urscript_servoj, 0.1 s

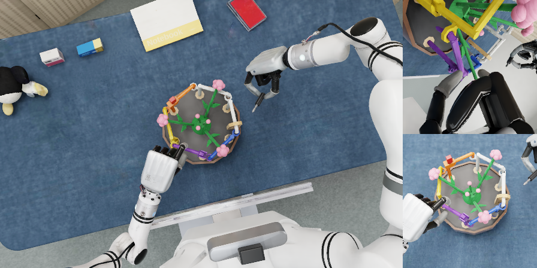R joints 92 -63 -39 -67 -126 53 99, 366 -165 206, -79 29 -54, 58 65 -49, 12, tips -19 104 111, -37 116 136, -30 83 79, -44 83 63, -60 81 54. L joints -7 -107 -4 -76 123 85 24, 269 76 179, 17 -86 -49, 64 -28 72, 24, tips 17 98 120, 42 120 139, 32 81 77, 43 81 61, 56 86 48. Camera 225 42 1008, 10 -2 -99, -24 -97 0
servoj([1.6100, -1.1020, -0.6830, -1.1774, -2.2019, 0.9296, 1.7278]) # right
rq_move(225) # right
set_thumb([-0.019, 0.104, 0.111]) # right
set_index([-0.037, 0.116, 0.136]) # right
set_middle([-0.030, 0.083, 0.079]) # right
set_ring([-0.044, 0.083, 0.063]) # right
set_little([-0.060, 0.081, 0.054]) # right
servoj([-0.1170, -1.8730, -0.0632, -1.3243, 2.1476, 1.4882, 0.4226]) # left
rq_move(193) # left
set_thumb([0.017, 0.098, 0.120]) # left
set_index([0.042, 0.120, 0.139]) # left
set_middle([0.032, 0.081, 0.077]) # left
set_ring([0.043, 0.081, 0.061]) # left
set_little([0.056, 0.086, 0.048]) # left

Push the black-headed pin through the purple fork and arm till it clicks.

servoj([1.6508, -1.1218, -0.7156, -1.1549, -2.2448, 0.9385, 1.7605]) # right
rq_move(255) # right
servoj([-0.1006, -1.8925, -0.0430, -1.2631, 2.1340, 1.5126, 0.3458]) # left
rq_move(177) # left
set_thumb([0.017, 0.098, 0.119]) # left
